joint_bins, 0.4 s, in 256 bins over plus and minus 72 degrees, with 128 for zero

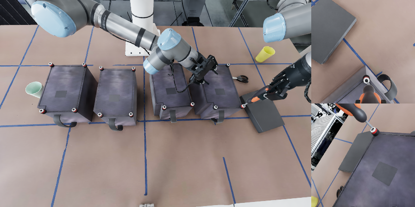R joints 24 -17 44 -21 106 62, 450 327 189, 13 78 -61, 49 -59 -64, 56. L joints -70 -118 -101 -70 -134 -76, 599 450 295, -3 -2 -100, 75 -66 -1, 33. Camera 807 9 705, -40 7 -91, 6 100 5

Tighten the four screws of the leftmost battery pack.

128 128 128 128 128 128 163 128 128 128 128 128 129 29
